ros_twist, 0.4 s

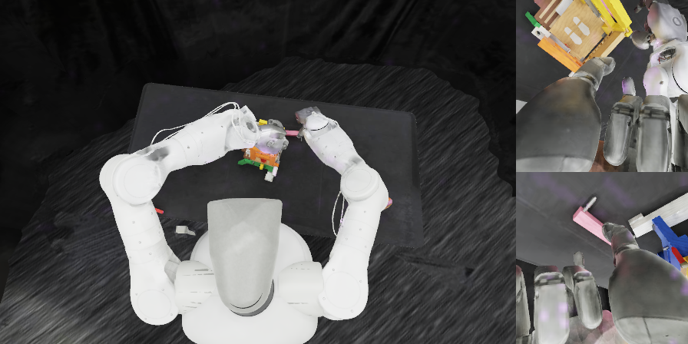R 611 -187 66, 0 0 -100, -100 4 0, 45, tips -49 -70 200, -47 -125 201, -24 -78 98, -3 -82 92, 18 -87 80. L 476 -75 288, 58 -25 -77, -27 -96 11, 24, tips -44 76 196, -43 107 196, -25 75 101, -5 78 96, 15 80 86. Camera 42 -27 1288, 30 1 -96, 2 -100 -1

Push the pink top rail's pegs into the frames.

right_twist: {linear: {x: 0.003, y: 0.001, z: -0.014}, angular: {x: 0.00, y: 0.00, z: 0.00}}
right_gripper: {position: 0.044}
right_thumb: {thumb_x: 0.000, thumb_y: 0.000, thumb_z: 0.000}
right_index: {index_x: 0.000, index_y: 0.000, index_z: 0.000}
right_middle: {middle_x: 0.000, middle_y: 0.000, middle_z: 0.000}
right_ring: {ring_x: 0.000, ring_y: 0.000, ring_z: 0.000}
right_little: {little_x: 0.000, little_y: 0.000, little_z: 0.000}
left_twist: {linear: {x: 0.000, y: 0.000, z: 0.000}, angular: {x: 0.00, y: 0.00, z: 0.00}}
left_gripper: {position: 0.027}
left_thumb: {thumb_x: 0.000, thumb_y: 0.000, thumb_z: 0.000}
left_index: {index_x: 0.000, index_y: 0.000, index_z: 0.000}
left_middle: {middle_x: 0.000, middle_y: 0.000, middle_z: 0.000}
left_ring: {ring_x: 0.000, ring_y: 0.000, ring_z: 0.000}
left_little: {little_x: 0.000, little_y: 0.000, little_z: 0.000}
